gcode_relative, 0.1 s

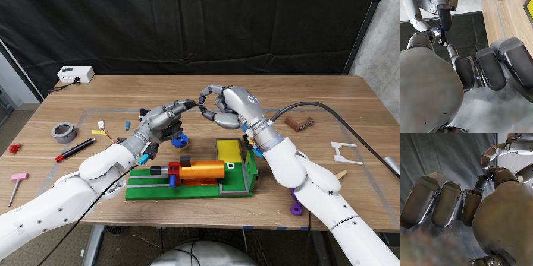R 527 20 241, 36 84 -40, -80 6 -59, 3, tips -49 -158 222, -49 -169 221, -27 -140 130, -8 -146 122, 9 -152 116. L 527 43 240, 15 -96 23, 79 -3 -61, 26, tips -59 154 218, -60 190 218, -28 152 127, -8 158 118, 9 162 111. Camera 64 4 642, 67 3 -74, 2 -100 -2

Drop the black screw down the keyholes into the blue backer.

T1 G91 G1 X0.0 Y0.0 Z0.0 A0.0 B0.0 C0.0 S0.0
T2 G91 G1 X0.0 Y0.0 Z0.0 A0.0 B0.0 C0.0 S2.3
